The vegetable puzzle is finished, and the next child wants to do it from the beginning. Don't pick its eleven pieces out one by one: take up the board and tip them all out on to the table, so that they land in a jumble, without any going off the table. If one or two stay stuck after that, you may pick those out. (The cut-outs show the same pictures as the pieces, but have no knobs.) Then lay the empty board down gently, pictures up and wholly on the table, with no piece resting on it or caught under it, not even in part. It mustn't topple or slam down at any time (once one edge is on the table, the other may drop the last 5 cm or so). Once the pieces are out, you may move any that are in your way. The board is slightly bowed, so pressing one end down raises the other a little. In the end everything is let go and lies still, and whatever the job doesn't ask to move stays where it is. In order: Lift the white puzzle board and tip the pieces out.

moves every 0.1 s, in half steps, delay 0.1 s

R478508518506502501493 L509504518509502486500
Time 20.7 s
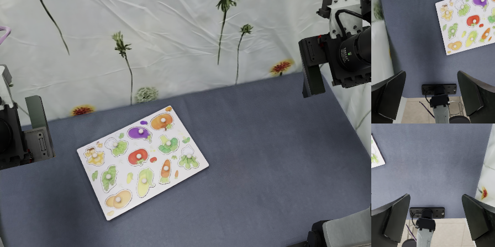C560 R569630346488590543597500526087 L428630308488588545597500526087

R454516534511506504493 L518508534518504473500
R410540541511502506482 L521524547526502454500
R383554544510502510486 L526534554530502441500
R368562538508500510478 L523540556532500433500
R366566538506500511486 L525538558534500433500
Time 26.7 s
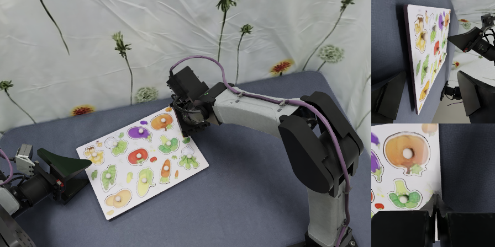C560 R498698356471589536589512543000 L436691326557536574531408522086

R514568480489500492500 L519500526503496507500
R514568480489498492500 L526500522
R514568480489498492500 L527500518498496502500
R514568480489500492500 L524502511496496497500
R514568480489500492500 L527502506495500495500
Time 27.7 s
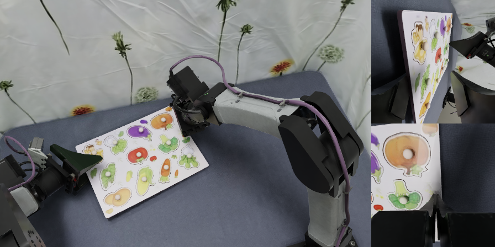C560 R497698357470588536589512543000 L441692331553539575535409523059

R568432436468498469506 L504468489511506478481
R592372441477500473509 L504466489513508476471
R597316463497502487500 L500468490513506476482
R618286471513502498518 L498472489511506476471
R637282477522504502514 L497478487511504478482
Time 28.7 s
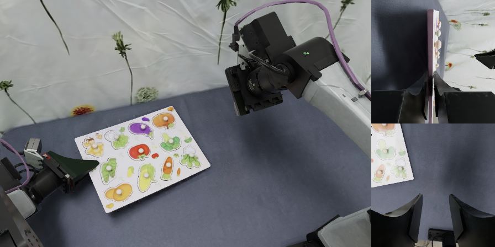C560 R540648347481587545594503534053 L442687330559529576525405517007

R655358438519492506517 L497474487500500488494
R638374444521494508522 L497466487500500488494
R618388450523492507512 L496460489502500488494
R585414462520494504512 L494456491504500491494
R564428476520498502506 L494456491504500491494
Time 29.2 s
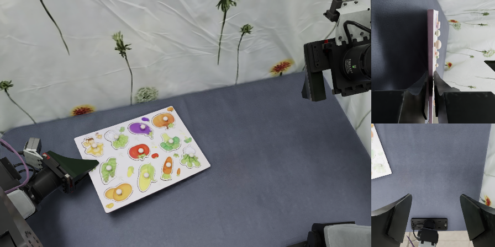C560 R569626344485580558597501525082 L442686330559528576525405517007

R527450479516492503500 L494462491502500488494
R502466482509490504500 L494466491502500488494
R489478482507488504500 L493468493502500488494
R487478483507490504500 L493468493502502488494
R489478485507490504500 L493468493502500488494
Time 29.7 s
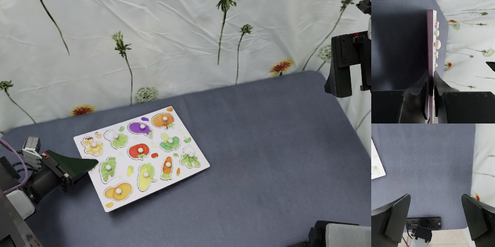C560 R576621343486577562597499523086 L442685330559528576525405516007

R489478485507492504500 L493468493502500488494
R491478486507494504500 L495470495504502491494
R494482489506496501500 L499474496504504493494
R498488489 L504478499504506493494
R499494496 L506478499505506495494
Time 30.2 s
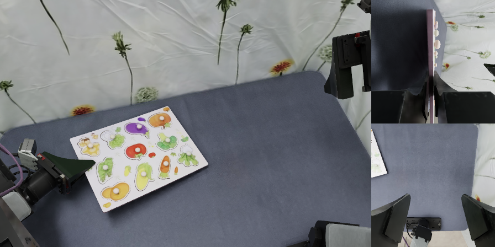C560 R574619342482575563596500527086 L440684329558528577522404518007

L504484499507504497495
L504490499
L502496500
hold
hold
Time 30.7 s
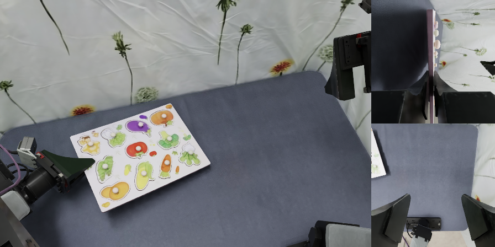C560 R574618341482575564596500527086 L441681329560525576520403516007

hold
hold
hold
hold
L500504498
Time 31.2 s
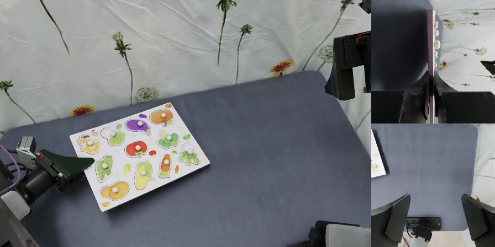C560 R574618341482575564596500527086 L441681329560524576521403514007

L502504498
L502504498
L502504498
L502504498
L502504498
L515492505501504496494
L529480510503508495495
L545462521509512496495
L563448531515518499495
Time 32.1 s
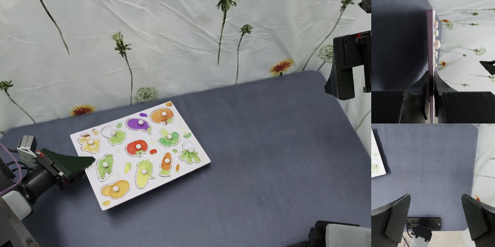C560 R574619341482575563596500527086 L443680330561523576519403514007

L578430540521520506495
L583422545527518509495
L592416549537516518495
L595418554545512521495
L598418561554506525495
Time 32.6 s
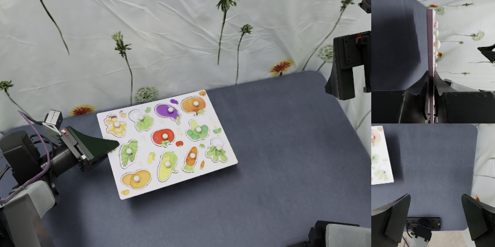C560 R575619341482575563596500527086 L460668336573515567523403497007

L599418565562498527495
L599418567572492527495
L599414567580488526495
L597416567587482524495
L596416568594480521495
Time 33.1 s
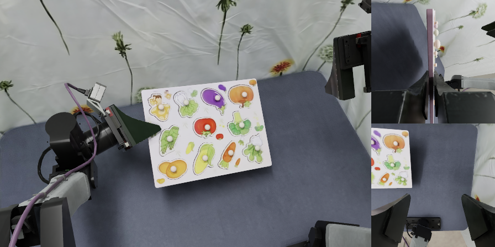C560 R575619341482575563596500527086 L486657340582504558531413462007

L592424570600476522495
L587432573602474521495
L578446577603472523495
L574450576607472524495
L565456570609474526495
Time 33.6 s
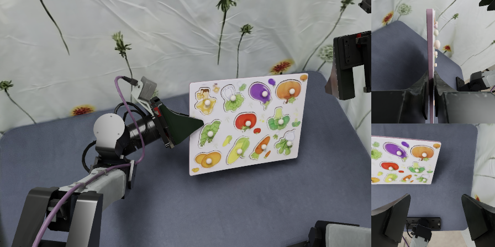C560 R575619341482575563596500527086 L512652342588490547535447423007

L562462566611476529495
L547464562609480528495
L536462562607484526495
L523462560607486526495
L516470554605488527495
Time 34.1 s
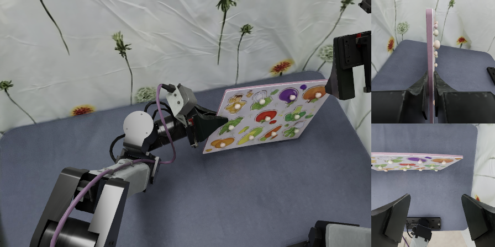C560 R575619341482575563596500527086 L523653344593485534534498406006

L511478547604492529495
L507482544602494529494
L505486544600494530495
L503492544596494530494
L501496545592494529494
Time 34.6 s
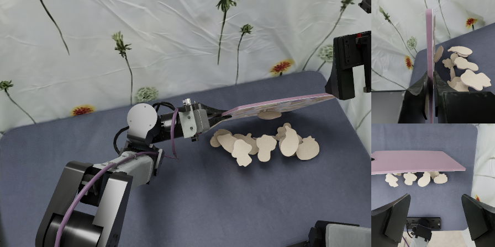C560 R575619341482575563596500527086 L525653344598488519522545414007

L499496545590494528494
L497486546585492523494
L497476546578490520494
L495462544563486511494
L493450544550484506494
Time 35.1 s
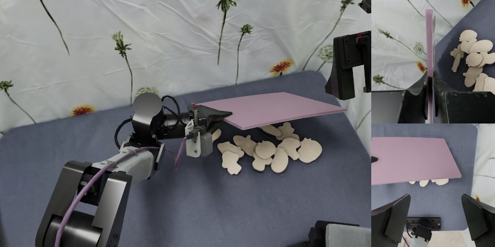C560 R575619341482575563596500527086 L526657345600498508507576435007

L487432534515482495495
L480412527487482485494
L469398524460476478494
L456390524442470472494
L442392523433466468495
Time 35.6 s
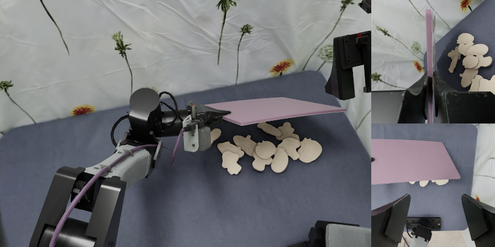C560 R575619341482575563596500527086 L524652343600498510509565425007

L434398523423460466494
L422416523411458464495
L414432521399454463494
L404454521387452463494
L398470518377452465494
